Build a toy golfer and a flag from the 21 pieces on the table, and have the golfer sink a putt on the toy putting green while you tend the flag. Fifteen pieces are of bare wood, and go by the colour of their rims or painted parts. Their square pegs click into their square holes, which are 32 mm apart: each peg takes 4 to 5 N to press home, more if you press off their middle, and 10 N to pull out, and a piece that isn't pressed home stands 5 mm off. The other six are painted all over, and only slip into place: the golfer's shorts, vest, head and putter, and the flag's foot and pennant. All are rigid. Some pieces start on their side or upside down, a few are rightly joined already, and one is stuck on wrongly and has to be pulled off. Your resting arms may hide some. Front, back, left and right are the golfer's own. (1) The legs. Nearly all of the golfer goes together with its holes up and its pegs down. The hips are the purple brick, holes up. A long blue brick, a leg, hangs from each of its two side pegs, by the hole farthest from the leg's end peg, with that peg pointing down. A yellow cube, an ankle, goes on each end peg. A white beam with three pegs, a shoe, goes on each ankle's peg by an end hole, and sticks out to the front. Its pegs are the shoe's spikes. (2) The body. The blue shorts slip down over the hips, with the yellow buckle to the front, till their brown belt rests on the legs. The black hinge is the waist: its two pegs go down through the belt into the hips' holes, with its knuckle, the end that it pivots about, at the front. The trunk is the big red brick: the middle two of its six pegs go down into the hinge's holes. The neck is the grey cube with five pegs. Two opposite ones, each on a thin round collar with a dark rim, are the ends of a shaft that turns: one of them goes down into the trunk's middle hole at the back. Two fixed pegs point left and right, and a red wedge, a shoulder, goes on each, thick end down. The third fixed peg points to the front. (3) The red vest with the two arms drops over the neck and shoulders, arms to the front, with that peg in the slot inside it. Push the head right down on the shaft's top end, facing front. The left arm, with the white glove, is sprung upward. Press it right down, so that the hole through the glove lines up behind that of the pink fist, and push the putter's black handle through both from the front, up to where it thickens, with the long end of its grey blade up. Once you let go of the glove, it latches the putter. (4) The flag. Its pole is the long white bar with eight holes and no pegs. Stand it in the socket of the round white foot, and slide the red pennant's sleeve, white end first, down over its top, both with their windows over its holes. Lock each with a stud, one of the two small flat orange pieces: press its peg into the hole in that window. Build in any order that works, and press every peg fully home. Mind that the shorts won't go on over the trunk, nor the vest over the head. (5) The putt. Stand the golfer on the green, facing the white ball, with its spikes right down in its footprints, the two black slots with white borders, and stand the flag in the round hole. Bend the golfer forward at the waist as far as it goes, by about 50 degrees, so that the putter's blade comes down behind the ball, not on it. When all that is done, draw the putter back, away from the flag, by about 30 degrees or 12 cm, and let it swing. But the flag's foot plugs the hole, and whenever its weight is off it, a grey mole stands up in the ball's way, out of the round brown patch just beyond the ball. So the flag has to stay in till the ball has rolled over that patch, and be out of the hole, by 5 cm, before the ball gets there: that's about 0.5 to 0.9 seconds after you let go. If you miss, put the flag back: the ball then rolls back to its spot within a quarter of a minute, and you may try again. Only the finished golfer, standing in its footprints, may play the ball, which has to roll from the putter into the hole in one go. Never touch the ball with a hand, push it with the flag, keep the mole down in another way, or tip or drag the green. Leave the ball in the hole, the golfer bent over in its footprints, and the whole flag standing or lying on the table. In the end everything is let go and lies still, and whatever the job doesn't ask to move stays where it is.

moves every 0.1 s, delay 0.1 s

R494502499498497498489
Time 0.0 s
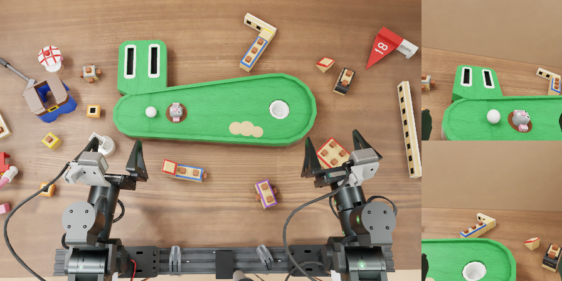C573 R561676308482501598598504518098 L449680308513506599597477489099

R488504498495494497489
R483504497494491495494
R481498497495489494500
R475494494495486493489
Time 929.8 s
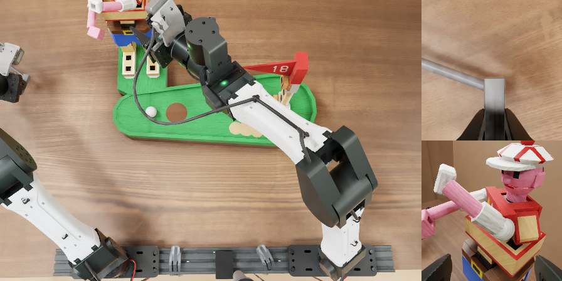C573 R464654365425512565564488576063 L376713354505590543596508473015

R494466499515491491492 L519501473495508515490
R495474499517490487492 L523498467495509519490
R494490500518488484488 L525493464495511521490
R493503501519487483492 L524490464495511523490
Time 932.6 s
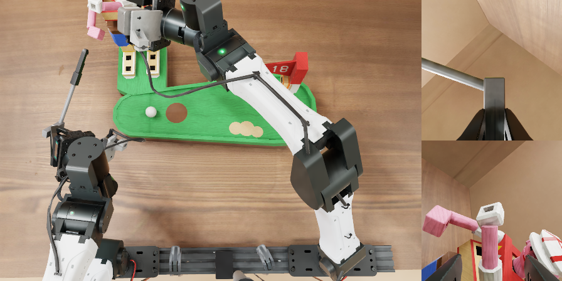C573 R456647364410515541517426565048 L418674311434530569467571438015

R497507502 L501508504496498503490
R497507503 L501508505496498503490
R497507503 L500505505497498502490
R497507502 L500503503498498502490
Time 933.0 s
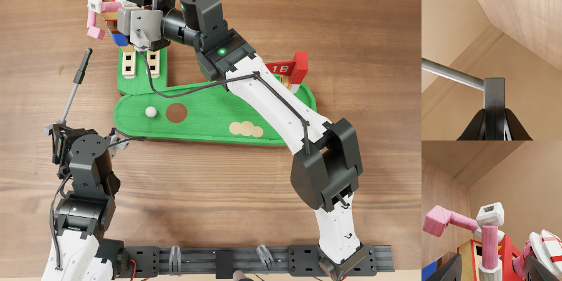C573 R456647364410515541517426565048 L419675312434530568466569436015

R496507502 L499502502
R496507502 L499502502
R497507502 L498502502
R497507502 L499502502
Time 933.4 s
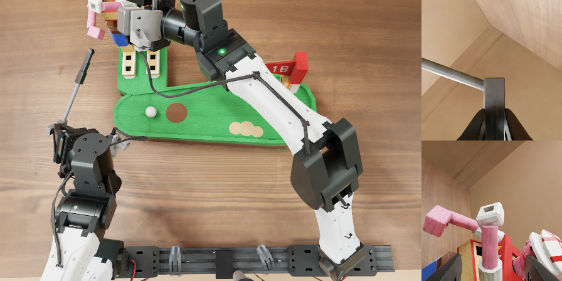C573 R456647364410515541517426565048 L419675313433530568465568436015

R496507502 L499502502
R496507502 L499502502
R497507502 L498502502
R497507503 L499502502
R497507502 L499501501
R496507502
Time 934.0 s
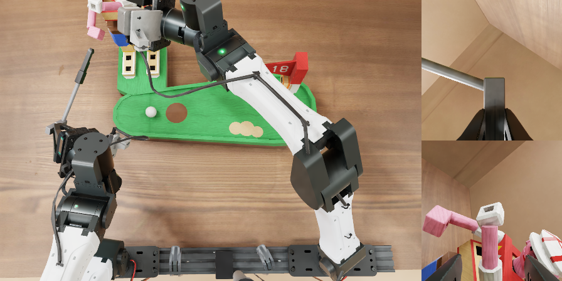C573 R456647364410515541517426565048 L419675313433530568465568435015

R496507502
R497507502
R497507502
R497507502
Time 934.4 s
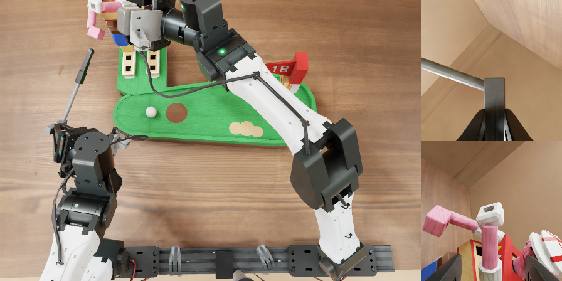C573 R456647364410515541517426565048 L418675313432530567465567435015

R496507502
R497507502
R497507502
R497507502
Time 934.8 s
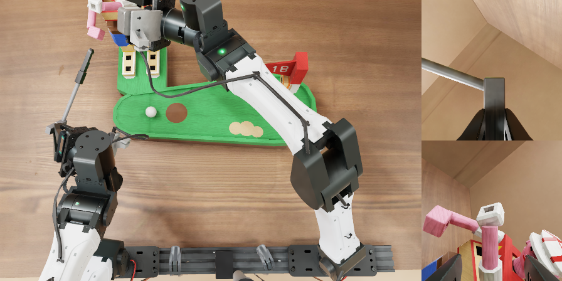C573 R456647364410515541517426565048 L418676313432530567465566434015

R497507502
R497507502
R497507502
R497505502
R498501502
R499497501
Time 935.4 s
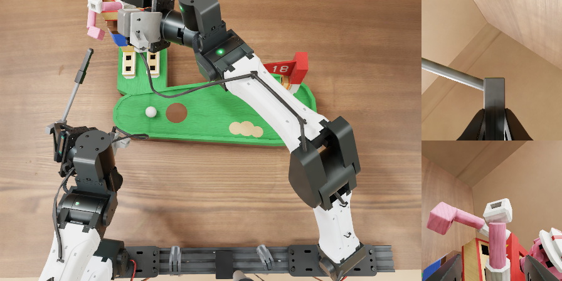C573 R455650364410517540516426566048 L418675313432530567465567434015

R500496500
R500497500
R500497500
R500497500
R495498503
R492498506
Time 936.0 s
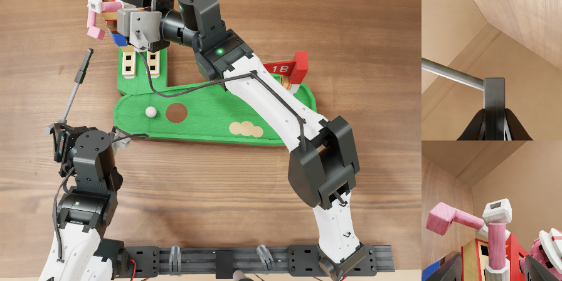C573 R455649365410516540516426565048 L418675313432530567466567434015

R490500508
R493503506499501500500
R493503504
R492502503
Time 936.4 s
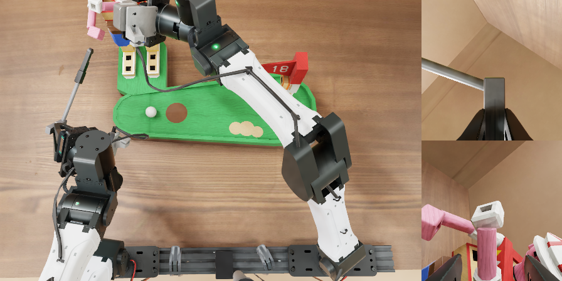C573 R453649367410515540517425564048 L418675313432530567466567434015

R491501502
R489502501
R491503500
R494503499
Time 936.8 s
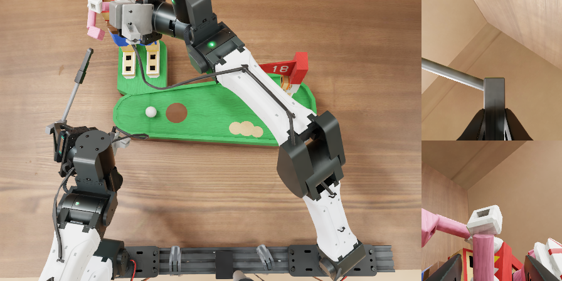C573 R451649368409514540517425564048 L418675313432530567466567434015

R496502499499500499500
R497502499
R498502499
R498503499
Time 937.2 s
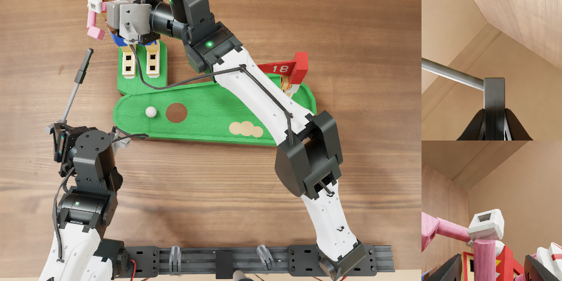C573 R450649368409514539516425564048 L418675313432530567466567434015

R498503499
R498503499
R498503499
R498502499
R498501499
hold
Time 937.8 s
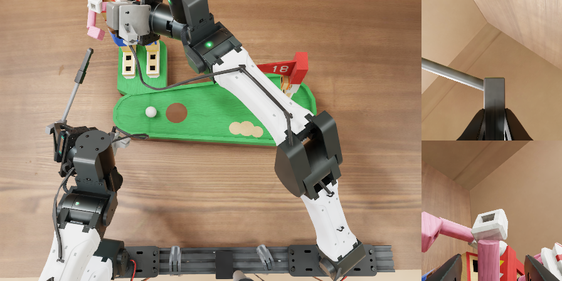C573 R450649368409515539516426565048 L418675313432530567466567434015

hold
hold
hold
R500500501500501500462
R500500501500501500462
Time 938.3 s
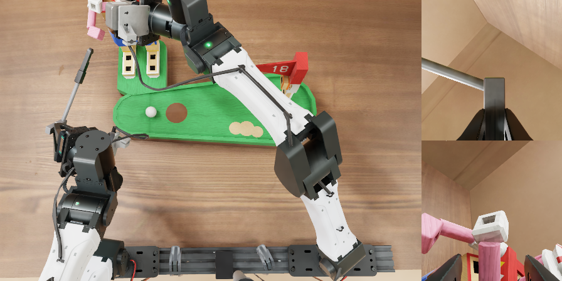C573 R449649368409515539516426565038 L418675313432530567466567434015

R500500501500500500482
R500500500500500500495
R500500500500500500495
R500500500500500500495
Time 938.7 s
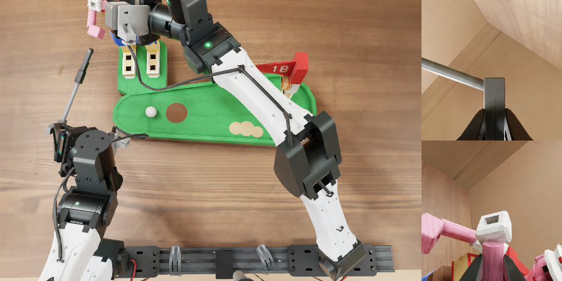C573 R449649368409515540516425565015 L418675313432530567466567434015

R501499496505500498504
R502499493511500496500
R502503492515500494500
R502504491517500493500
R502505490517500492500
R502506491517500491500
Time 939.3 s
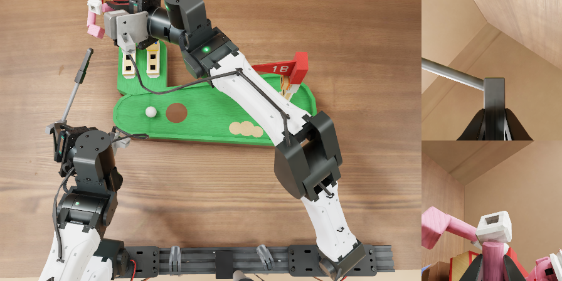C573 R449651367410514542512415552015 L418675313432530567466567434015

R502507491517500491500
R502508492518500491500
R502508493518500490500
R502509492517500490500
